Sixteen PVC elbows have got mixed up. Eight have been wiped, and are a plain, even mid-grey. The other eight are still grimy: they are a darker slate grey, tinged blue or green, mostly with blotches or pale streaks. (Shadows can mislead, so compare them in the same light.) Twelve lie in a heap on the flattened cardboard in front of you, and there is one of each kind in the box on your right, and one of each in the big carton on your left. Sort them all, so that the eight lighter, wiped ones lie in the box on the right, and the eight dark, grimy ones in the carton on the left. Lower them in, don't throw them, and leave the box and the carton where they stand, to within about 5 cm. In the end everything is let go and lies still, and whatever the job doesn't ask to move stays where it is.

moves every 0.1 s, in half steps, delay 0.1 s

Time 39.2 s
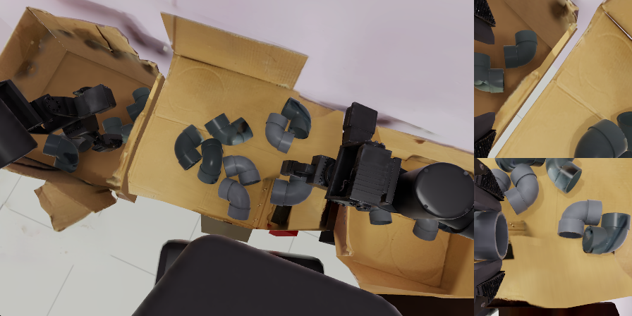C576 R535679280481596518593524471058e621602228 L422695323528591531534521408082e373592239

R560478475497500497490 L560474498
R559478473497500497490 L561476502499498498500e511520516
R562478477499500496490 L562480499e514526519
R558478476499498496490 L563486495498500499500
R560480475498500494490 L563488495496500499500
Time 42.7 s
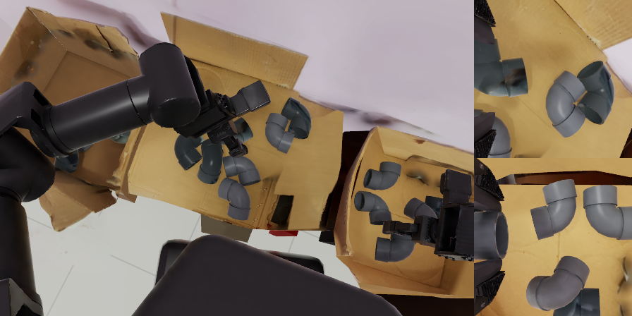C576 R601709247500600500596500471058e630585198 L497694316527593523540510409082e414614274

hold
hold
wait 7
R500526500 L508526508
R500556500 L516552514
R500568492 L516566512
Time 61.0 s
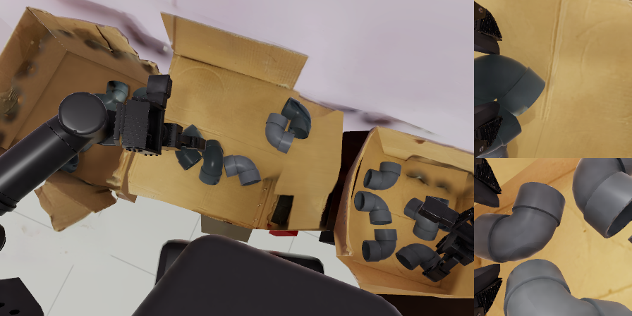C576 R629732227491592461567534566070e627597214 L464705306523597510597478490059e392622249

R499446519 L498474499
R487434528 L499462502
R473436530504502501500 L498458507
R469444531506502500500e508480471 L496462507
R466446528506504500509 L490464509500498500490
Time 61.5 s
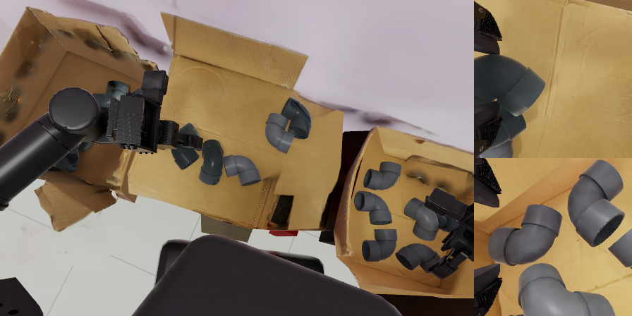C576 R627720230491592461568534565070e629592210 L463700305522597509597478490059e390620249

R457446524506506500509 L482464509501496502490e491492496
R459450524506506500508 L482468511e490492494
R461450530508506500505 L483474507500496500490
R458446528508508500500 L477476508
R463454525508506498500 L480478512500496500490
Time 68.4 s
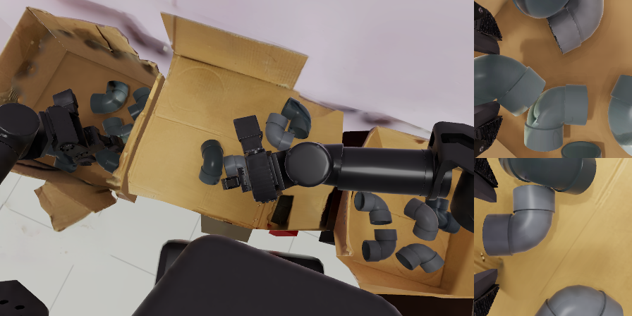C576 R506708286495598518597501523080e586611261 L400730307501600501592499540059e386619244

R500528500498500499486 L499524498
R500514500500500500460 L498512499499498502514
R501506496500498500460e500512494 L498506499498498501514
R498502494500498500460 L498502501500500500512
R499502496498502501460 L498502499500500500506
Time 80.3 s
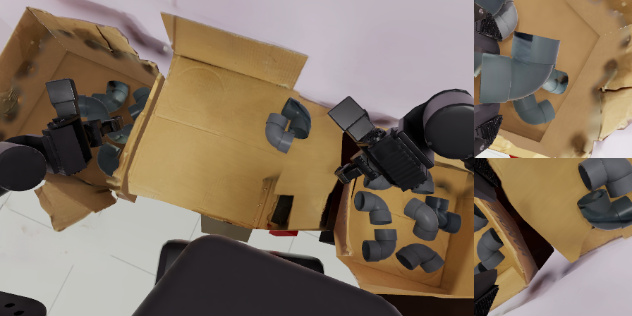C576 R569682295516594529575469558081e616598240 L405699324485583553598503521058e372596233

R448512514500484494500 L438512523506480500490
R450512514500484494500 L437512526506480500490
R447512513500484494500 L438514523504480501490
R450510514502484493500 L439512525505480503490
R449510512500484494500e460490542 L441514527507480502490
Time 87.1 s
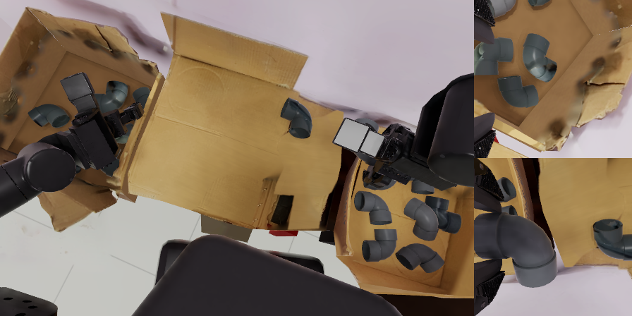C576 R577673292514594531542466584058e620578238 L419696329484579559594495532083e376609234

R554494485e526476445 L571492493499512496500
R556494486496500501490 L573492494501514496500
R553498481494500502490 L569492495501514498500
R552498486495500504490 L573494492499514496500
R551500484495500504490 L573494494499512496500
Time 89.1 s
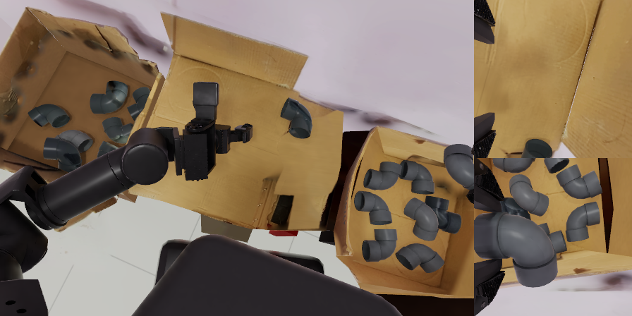C576 R633679278505599511544488589058e630585193 L490694320519582554598485488083e403634247

R557518490e503488510 L571500493499512496500
R558518492496500501490 L569498493499512496500
R556524491494500502490 L567498496499512498500
R550528494 L571498495499512498500
R543538496496500501490 L571498493499510498500
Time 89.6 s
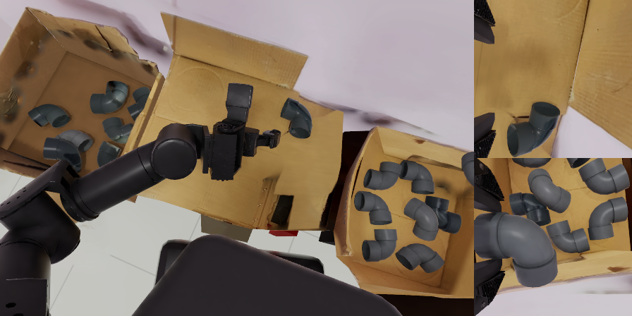C576 R648685275502600507545493589058e630584196 L510695317528582550595483476083e416638252

R538546496494500502490 L571500493499510498500e552514508
R529546498494500500490 L564500492499510498500e550512507
R520540497 L553498496499508496500
R512534499496500501490 L541498499499506498500
R508520500 L523500500
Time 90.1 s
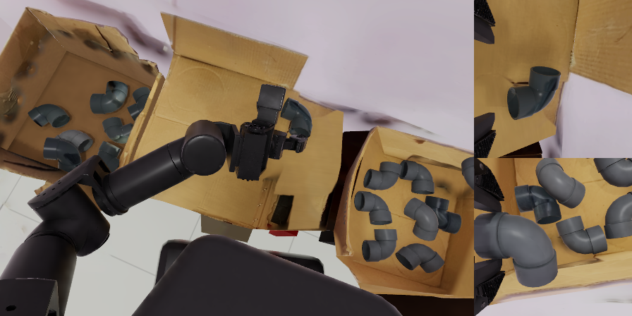C576 R654695274501600503545497589058e630583204 L525694315533582547593481468083e427641254

R507514502 L520500498
R505516503 L520500498500502500500
R503518503 L522498498
R503514503 L517500501501502498500
R503510503 L513500501499502498500
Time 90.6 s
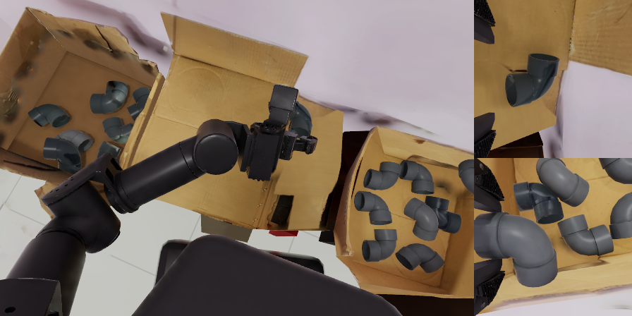C576 R656700274500600502545498589058e630583209 L532694314535582546592480466083e432641256

R503508503498500501490 L511500501500502500500
R501510504 L513498501
R501510504 L512500499
R502508501 L510500499500502500500e503492512
R501504504 L505500503e499492513
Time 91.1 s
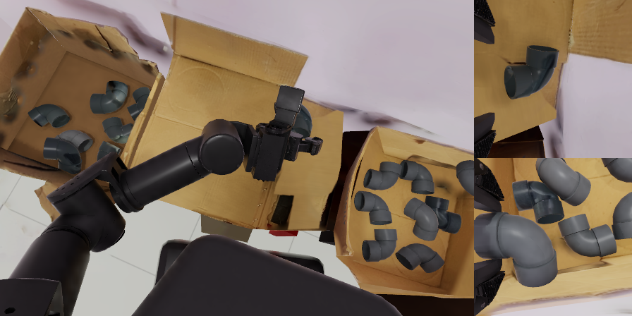C576 R656703274500600500545500589058e629584212 L535695314536582545591480464083e434641256

R499500504 L499498504
R500500506
R499500504
R499498504
R499498504
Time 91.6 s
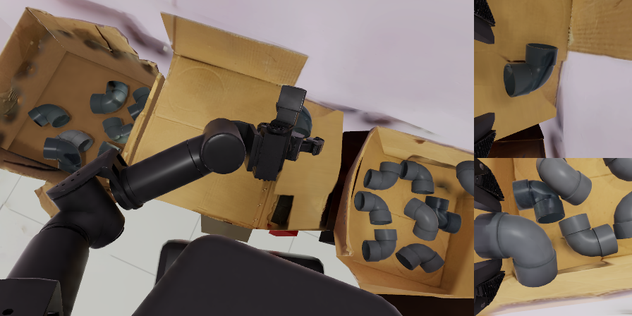C576 R656703274500600500545500589058e629584213 L536694314536582545591480464083e434640258

hold
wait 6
R498528501 L513524511497496503500
R498554499 L527546522493492504500
R501568487 L530556525493492504500
R506568484 L525556528495492504500
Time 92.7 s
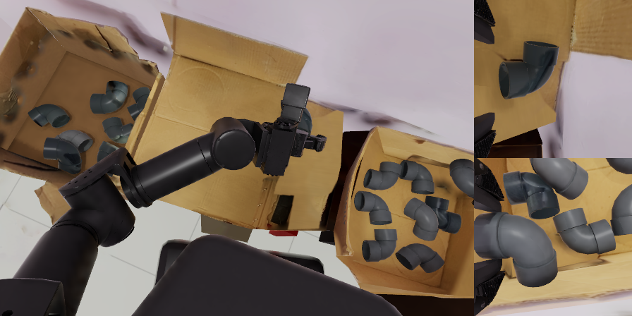C576 R655710276500600502545498589058e628586218 L539701317533584543593480468083e439639259

R505558488 L518550526
R505548488 L516542520
R504534493 L511532516501500502486
R502526493 L507522510500500500486e513488515
R501514498498500501514 L505510505500500500460e504490513
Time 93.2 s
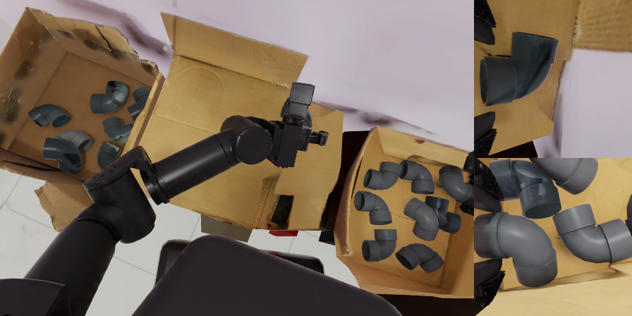C576 R656722275500600501545499589058e625593225 L543711322531585543594480471078e448638260

R501504498498500501514 L499504502501500502460
R501500498500500500512 L500502500500500500460
R499502496500500500506 L500502500500500500460
R499500496 L500502500500500500460
R501500496 L500502500500500500460
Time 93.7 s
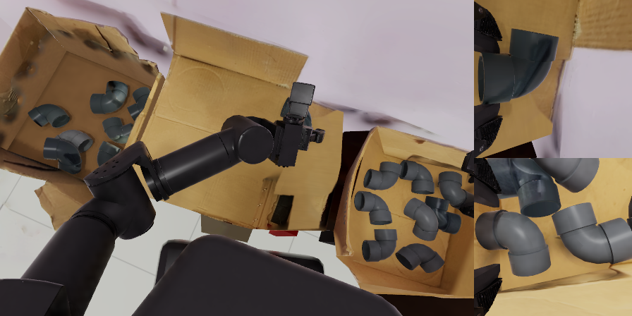C576 R656723275500600501545499589071e624594226 L543712323531585543594481471059e448637262

hold
hold
L494474500
L490444501
L476434511
L461440517504500499490
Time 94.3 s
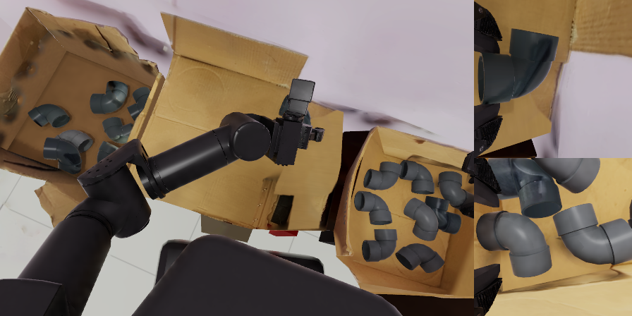C576 R656723274500600501545499589071e624594226 L542708322530585542594482471059e447637262

L464464514
L464472512
L450472514502500499490e449486510
L434474523504500501490
L437478522505500503490
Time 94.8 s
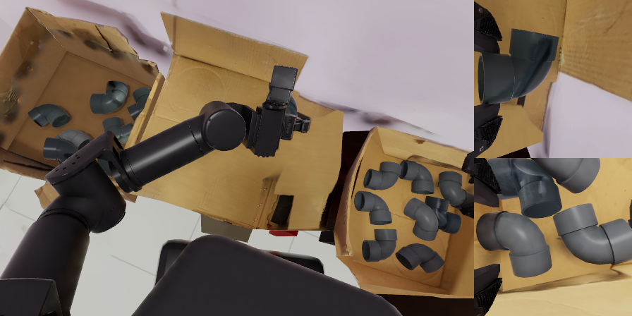C576 R656723274500600501545499589071e624594226 L531698325530585544594482471059e435635264

L436482518
L437482520504500501490
L433484521
L436486518504500501490
L434488518e453496482
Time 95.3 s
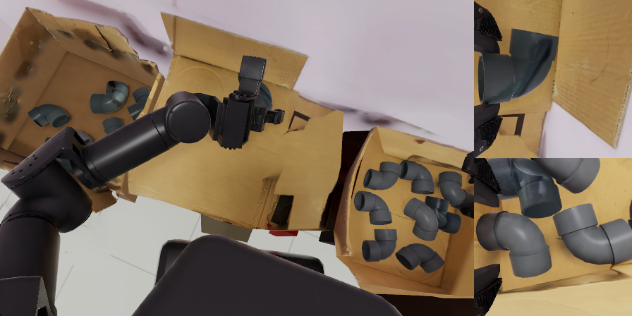C576 R656723274500600501545499589071e624594226 L512694331528584547594485470059e420631263

L434488516504500501490e455496481
R500492500 L433490519
R500484500 L433490519504500501490
R501478502 L433488519505498503490
R499476502 L434490516
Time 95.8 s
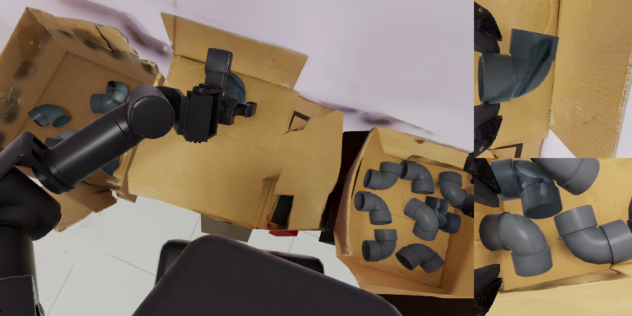C576 R656721274500600501545499589071e625592225 L495692335527582550595487470059e408628260

R498474501 L436490518504500501490
R498472501 L433490519
R498468499 L432492517505500503490
R495466497e511488464 L433492519505500503490e467488478
R490474493503500497500e512490455 L434492518504500501490e469488478
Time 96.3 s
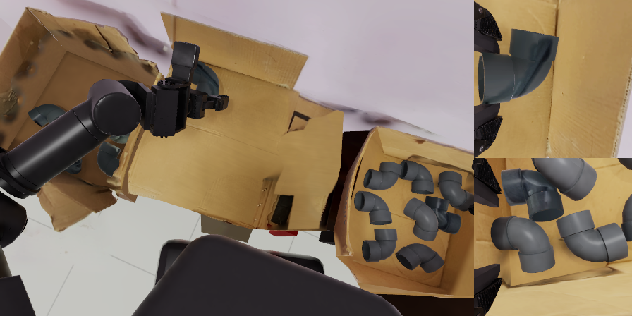C576 R656715274500600500545500589071e627588220 L479691339526581552595489470059e399623256

R483482490505498496500 L433490519504498501490
R480490487507496496500 L431492519505498503490
R482494488509496493500 L434492518
R483498482506496492500 L433492519504498501490
R481500483506496492500 L431494519505498503490
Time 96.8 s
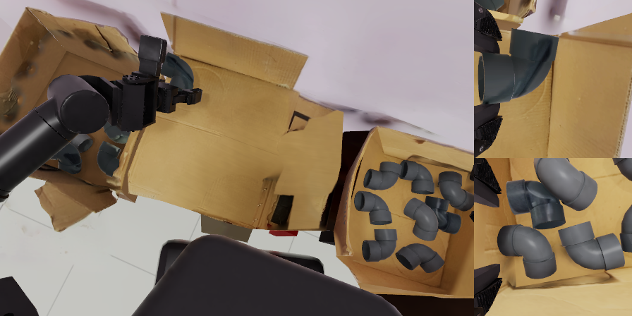C576 R654710269506600505543493590071e630586208 L461689344525580555595491470059e390618251

R481502483508496492506 L430496517505500503490
R483502482508494492506 L431496519
R482502480506494492507 L429498520505498503490
R482502480506496492500 L431498521505498503490e484490481
R482502480506496492505 L433500519503498503490e487492483
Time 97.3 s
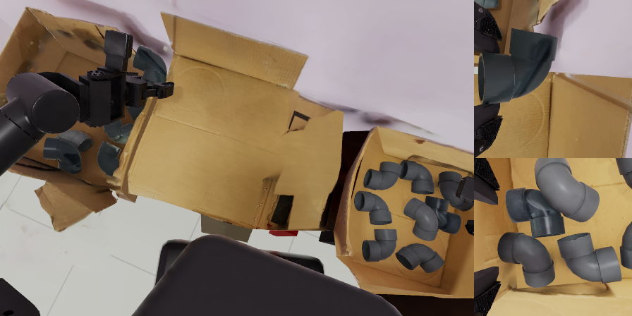C576 R651710265515598513537483591077e630586198 L443689349523578558595494470059e384612247

R483504478506496492500 L430502517505498503490
R481504478508496492500 L430504517
R481504476506494492500 L430510517502498501490
R482506474506494492500 L433514519503498503490
R483504476506496492500 L436522516503498503490
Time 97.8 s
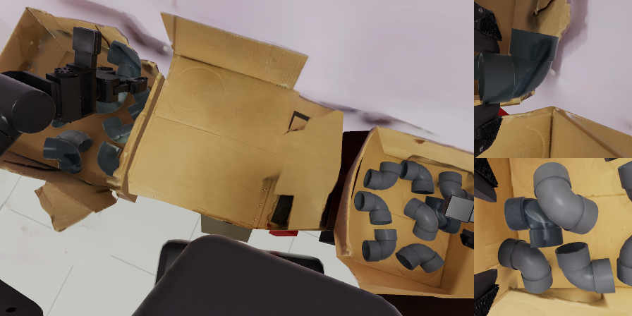C576 R647710261522595521531473591081e630586191 L426691353522576561596496471059e381610244

R482506474506496492500 L446534513504498501490
R483504478506496492500 L451544511
R485506475505496495500 L468554505501500502490
R486504481503496495500 L482548503
R491504482503498495500 L492540502502500499490
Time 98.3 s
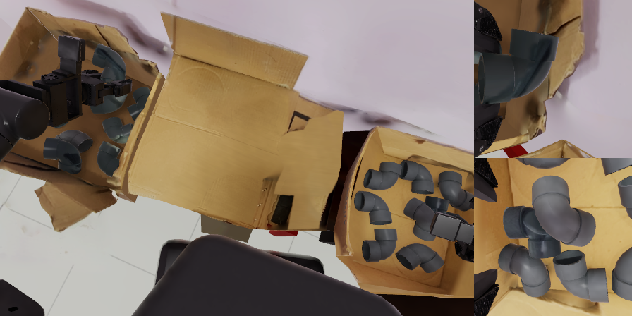C576 R644711256528592528526465590081e629586187 L414701356520575563596499471059e382612244

R493502490 L496522501e510520497
R494504487 L500520500
R495502491501500498500 L501518504
R495502491 L499518502
R495504491499498498500 L498516501502500501490
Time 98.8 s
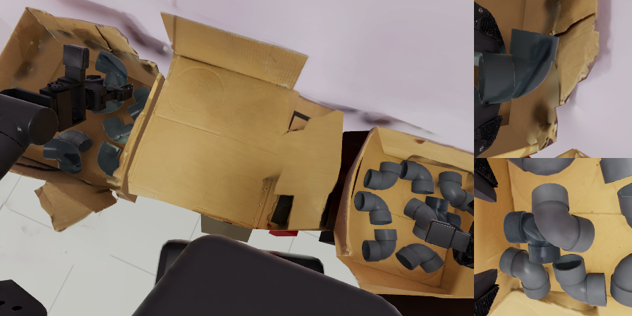C576 R642711254530591530524463590081e629586186 L412708357520575563596499472059e385617244

R498502494 L500514500
R496502493 L502512499
R496502495501500498500 L501510502
R498502494 L501510502
R496504493 L501508502
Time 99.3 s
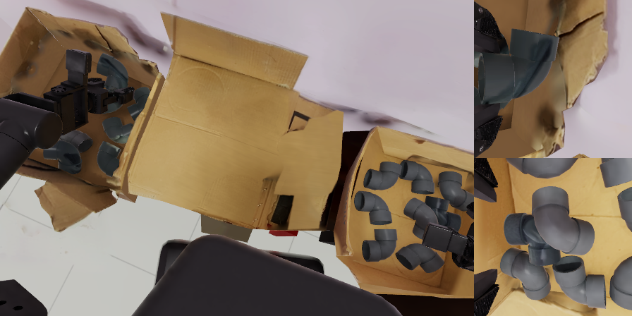C576 R642711253532590531523461589081e629586185 L412711357519574564596500472059e386618244

R497502497 L503502503
L503500503
L503498503
L503496503
L505496503
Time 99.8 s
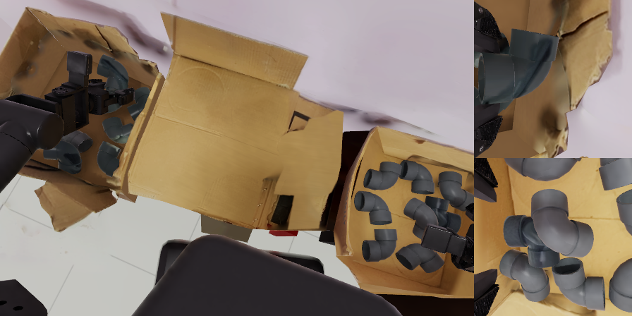C576 R642711252532590531523461589081e629586186 L411712357519575564596500472059e387619245

L503496503
L503496503
L502498501
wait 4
R510526507495504495500 L500522500
R521552515489508491500 L500544500
R530556525490506488500 L499556496
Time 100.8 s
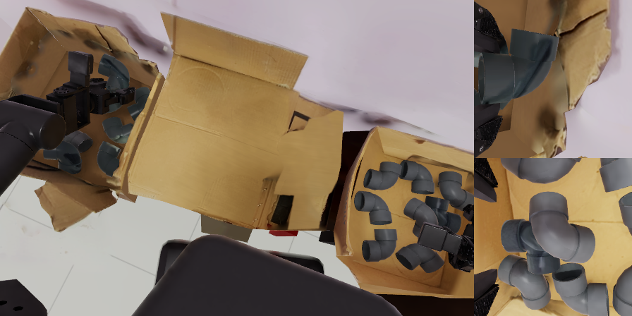C576 R642714251533590528525463590081e630586190 L412713358520574565596500471059e387620245

R536556519492504488500 L498552499
R534552511494502493500 L498540501
R528546511 L498532501
R525532508501500498486 L498522501
R516522506501500498486 L498518499
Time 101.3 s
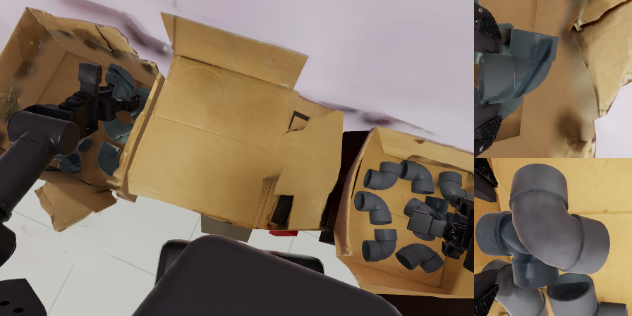C576 R648728256539589521525467591081e628592215 L412725357520574564596499471059e394626247

R507510504500500500460 L498508501500500500514
R504502505500500500460 L498504501500500500514
R503498503500500500460 L499500502500500500512
R501498504500500500460 L498502499500500500506
R501498504500502500460
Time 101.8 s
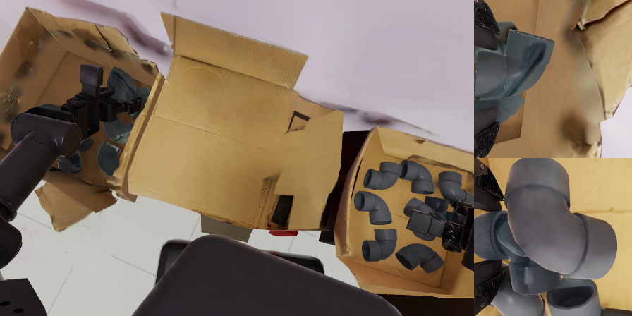C576 R650731257540589522525467591058e627594217 L412727357520574565596499472071e396627248

R501498504500502500460 L497502497
R503498503 L497502497
Re502504491 L498502499
R503472497 L497486488
R504446486 L494470479
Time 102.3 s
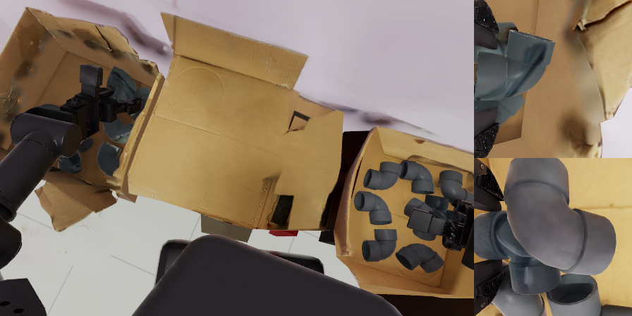C576 R650730257540589521525467591058e627594215 L412726357520574564596499472072e395626247

R492434492 L489464476
R475432499 L489466476
R471438502501502504490 L490470478
R470440504500504506490 L488476480497504503500
R467438507 L488482480491506507500
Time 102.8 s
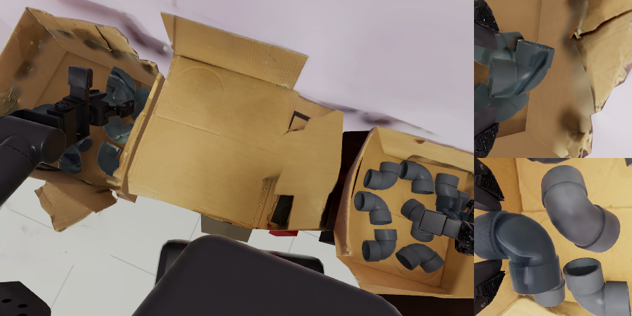C576 R648714255540590520526468591058e630587200 L409719351520574564596500471072e386621242

R462434513503504503490 L489480484492506508500
R458436512501504504490 L491480490492508508500
R456438514501504504490 L490484488490510509500
R458442514 L490486493490510509500
R454446513501502504490 L489484491488512510500
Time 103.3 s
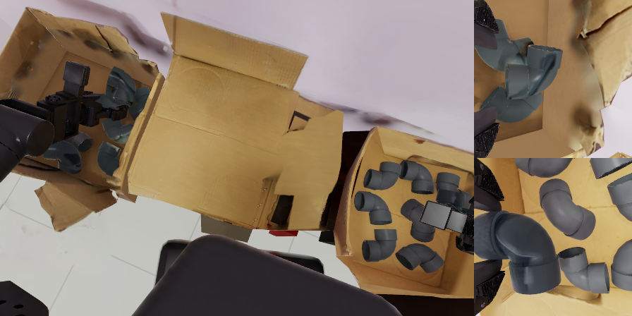C576 R638698257538591518530470590058e630586190 L406715346518582555593504464072e383615242

R447450511499504504490 L487484489487512512500
R463464510e502492516 L491486496492508508500
R461466515501500502490 L492486494490510509506
R453462511499502502490 L486488485485514513506
R440462517499502504490 L483484490485514513507
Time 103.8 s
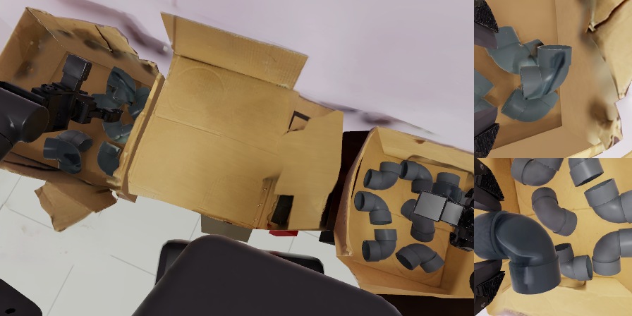C576 R627688258536592516534472590058e630585193 L403713342515589543589507454074e383611246

R441462519501502504490 L483484490485514513505
R439462521502502501490 L485488490485514514505
R440464523502502501490 L485490490485514514500
R440462531505500503490 L487492489485516513500
R443464528504504499490 L483492490485514514500
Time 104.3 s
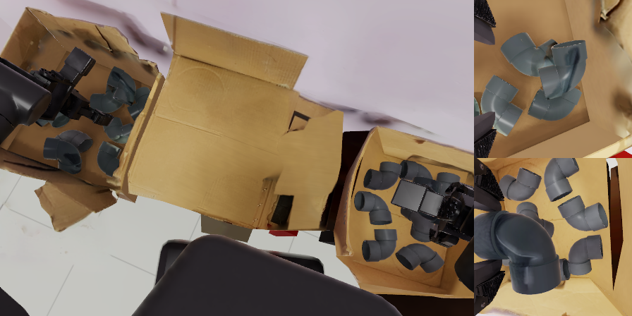C576 R611681260531594513537476589058e630583207 L398711338508596527580510441082e384608251

R440462529501506498490e471446628 L483492490483514515500
R423456530502508499490e464450631 L485494490483516513500
R406448536502508501490e457450628 L483494490485514514500
R397448539503508503490e447446625 L480496487485514514500
R395452540503508503490e443442617 L484496488483516513500
